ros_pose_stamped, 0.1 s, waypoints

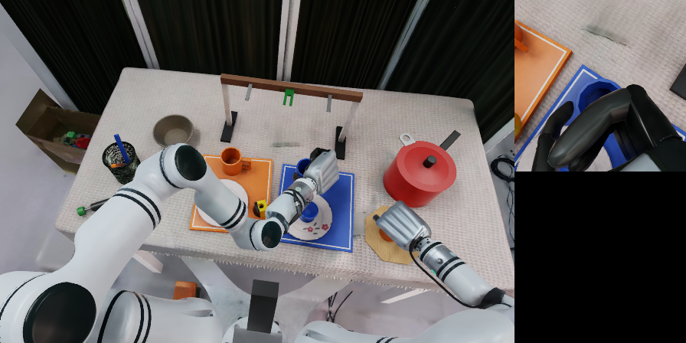R 315 -302 23, 0 0 -100, 69 73 0, 61, tips -27 91 126, -40 140 137, -37 79 86, -44 88 62, -63 86 55. L 433 -71 70, 40 30 -87, 56 -83 -3, 67, tips 8 84 127, 25 139 144, 24 83 82, 40 84 70, 57 81 61. Camera 5 1 834, 47 7 -88, 15 -99 0
right_pose: {position: {x: 0.3150, y: -0.3022, z: 0.0229}, orientation: {x: 0.369, y: 0.929, z: -0.002, w: 0.000}}
right_gripper: {position: 0.0607}
right_thumb: {thumb_x: -0.0267, thumb_y: 0.0908, thumb_z: 0.1259}
right_index: {index_x: -0.0402, index_y: 0.1403, index_z: 0.1373}
right_middle: {middle_x: -0.0369, middle_y: 0.0789, middle_z: 0.0861}
right_ring: {ring_x: -0.0442, ring_y: 0.0876, ring_z: 0.0620}
right_little: {little_x: -0.0633, little_y: 0.0858, little_z: 0.0548}
left_pose: {position: {x: 0.4328, y: -0.0711, z: 0.0697}, orientation: {x: -0.925, y: -0.280, z: -0.243, w: 0.088}}
left_gripper: {position: 0.0667}
left_thumb: {thumb_x: 0.0078, thumb_y: 0.0843, thumb_z: 0.1274}
left_index: {index_x: 0.0246, index_y: 0.1392, index_z: 0.1444}
left_middle: {middle_x: 0.0242, middle_y: 0.0832, middle_z: 0.0817}
left_ring: {ring_x: 0.0399, ring_y: 0.0839, ring_z: 0.0699}
left_little: {little_x: 0.0571, little_y: 0.0814, little_z: 0.0608}

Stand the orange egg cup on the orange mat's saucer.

right_pose: {position: {x: 0.3158, y: -0.3012, z: 0.0178}, orientation: {x: 0.371, y: 0.928, z: 0.000, w: 0.001}}
right_gripper: {position: 0.0675}
right_thumb: {thumb_x: -0.0262, thumb_y: 0.0920, thumb_z: 0.1248}
right_index: {index_x: -0.0403, index_y: 0.1396, index_z: 0.1373}
left_pose: {position: {x: 0.4324, y: -0.0714, z: 0.0702}, orientation: {x: -0.924, y: -0.285, z: -0.243, w: 0.083}}
left_gripper: {position: 0.0738}
left_thumb: {thumb_x: 0.0077, thumb_y: 0.0848, thumb_z: 0.1269}
left_index: {index_x: 0.0247, index_y: 0.1381, index_z: 0.1444}
left_middle: {middle_x: 0.0241, middle_y: 0.0832, middle_z: 0.0816}
